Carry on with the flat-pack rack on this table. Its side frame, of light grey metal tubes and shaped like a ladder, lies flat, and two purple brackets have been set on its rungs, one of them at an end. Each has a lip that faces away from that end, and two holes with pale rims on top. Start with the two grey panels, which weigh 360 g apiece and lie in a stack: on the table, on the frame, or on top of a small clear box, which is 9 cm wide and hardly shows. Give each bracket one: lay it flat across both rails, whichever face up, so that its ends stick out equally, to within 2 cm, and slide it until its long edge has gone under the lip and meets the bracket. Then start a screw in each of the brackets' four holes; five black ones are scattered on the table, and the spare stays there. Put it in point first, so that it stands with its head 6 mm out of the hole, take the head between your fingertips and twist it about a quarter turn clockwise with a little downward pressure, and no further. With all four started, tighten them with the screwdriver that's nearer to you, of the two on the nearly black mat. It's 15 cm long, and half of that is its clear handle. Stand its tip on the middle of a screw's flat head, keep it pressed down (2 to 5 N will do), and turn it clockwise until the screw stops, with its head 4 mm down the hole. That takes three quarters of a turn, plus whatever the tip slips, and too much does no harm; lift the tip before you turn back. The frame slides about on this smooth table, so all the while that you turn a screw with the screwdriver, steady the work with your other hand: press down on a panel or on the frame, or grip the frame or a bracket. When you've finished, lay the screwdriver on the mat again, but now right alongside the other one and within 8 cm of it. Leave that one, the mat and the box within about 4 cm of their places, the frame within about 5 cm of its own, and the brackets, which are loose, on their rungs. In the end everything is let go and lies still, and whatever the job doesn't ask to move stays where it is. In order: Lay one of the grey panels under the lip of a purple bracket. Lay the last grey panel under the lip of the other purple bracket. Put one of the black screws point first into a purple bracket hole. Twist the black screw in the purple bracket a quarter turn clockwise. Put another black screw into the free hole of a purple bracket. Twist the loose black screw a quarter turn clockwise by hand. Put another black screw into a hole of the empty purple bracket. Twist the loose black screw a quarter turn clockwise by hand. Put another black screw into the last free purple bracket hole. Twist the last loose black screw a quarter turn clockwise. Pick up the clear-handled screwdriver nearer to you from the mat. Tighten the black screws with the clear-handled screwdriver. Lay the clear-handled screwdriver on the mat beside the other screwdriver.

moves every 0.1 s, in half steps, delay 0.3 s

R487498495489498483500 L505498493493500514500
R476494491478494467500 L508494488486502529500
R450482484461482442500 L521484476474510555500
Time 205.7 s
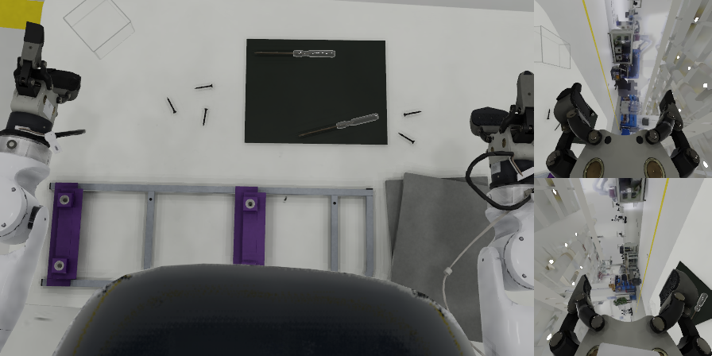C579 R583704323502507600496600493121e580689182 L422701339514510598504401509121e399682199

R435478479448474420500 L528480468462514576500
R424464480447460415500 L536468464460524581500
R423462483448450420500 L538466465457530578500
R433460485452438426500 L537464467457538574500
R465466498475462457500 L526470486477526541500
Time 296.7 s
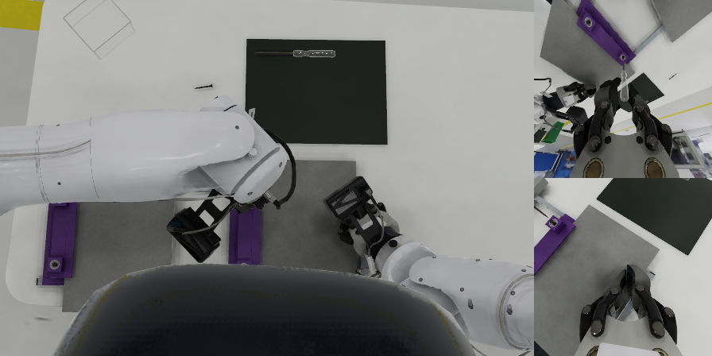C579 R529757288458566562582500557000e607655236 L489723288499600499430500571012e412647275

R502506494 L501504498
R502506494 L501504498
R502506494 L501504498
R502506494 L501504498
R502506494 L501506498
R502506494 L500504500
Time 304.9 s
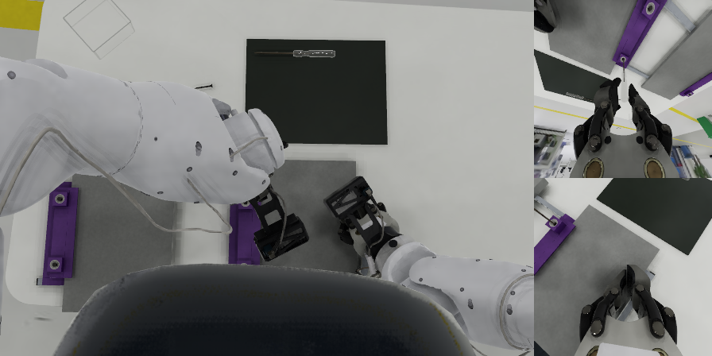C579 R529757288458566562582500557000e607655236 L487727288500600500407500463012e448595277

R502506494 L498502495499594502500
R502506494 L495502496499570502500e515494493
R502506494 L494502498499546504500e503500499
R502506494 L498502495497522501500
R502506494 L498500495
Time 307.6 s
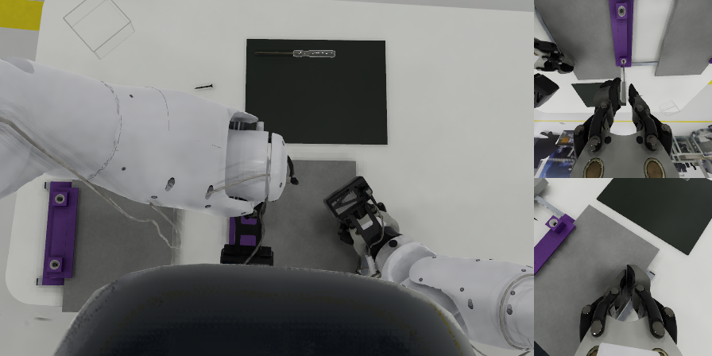C579 R529757288458566562582500557000e607655236 L488721283499600500400499497012e443594278

R502506494 L509490482500412500500
R502506494 L509490482502414501500
R502506494 L507490481500412500500e476518508
R502506494 L509490482500412500500e468526512
R502506494 L508492477498412499500
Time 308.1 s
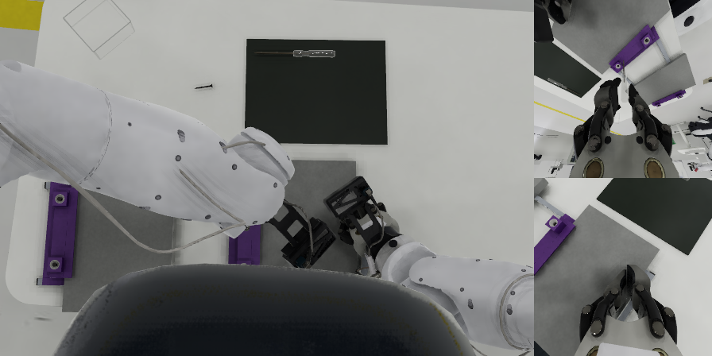C579 R529757288458566562582500557000e607655236 L490720277500600500438500421012e439596279

R502506494 L511492476498412499500
R502506494 L509492476498410499500
R502506494 L511492476499410497500
R502506494 L512492477499412497500e458558511
R502506494 L511494476497414497500e457570508
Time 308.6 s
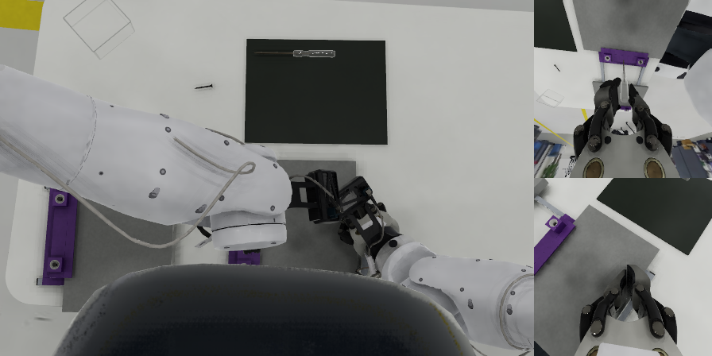C579 R529757288458566562582500557000e607655236 L492718273499600501519501402012e433602281

R502506494 L514496473496412494500
R502506494 L513496475497412497500
R502506494 L510496478498414499500e529468497
R502506494 L505496485503398503500e532468499
R502506494 L500498483502378505500e537466496
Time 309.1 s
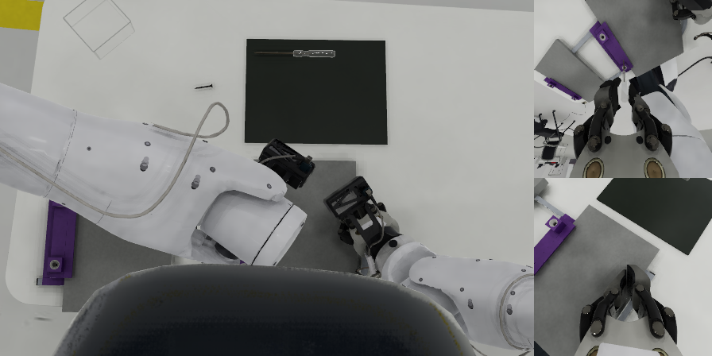C579 R529757288458566562582500557000e607655236 L494717267501600499585499448012e426614283

R502506494 L494502481501364509500e539468497
R502506494 L485506484502350513500e535480498
R502506494 L476510485502344518500e527500501
R502506494 L467514484499346521500e514526503
R502506494 L464514483497376520500
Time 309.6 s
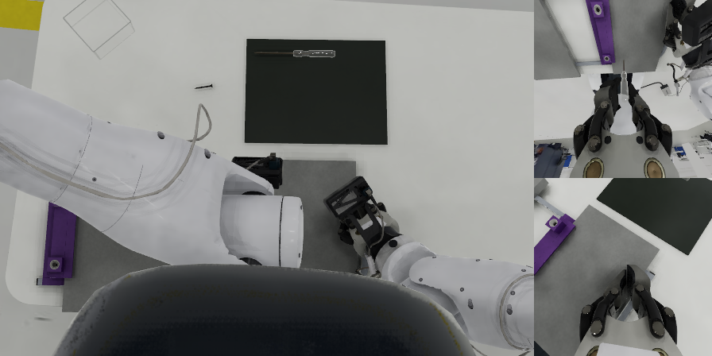C579 R529757288458566562582500557000e607655236 L500716261508600497600492505012e431610283

R502506494 L474512478497420514500
R502506494 L498504489499472504500e490536503
R502506494 L505498498e489526502
R502506494 L508498501
R502506494 L505498504
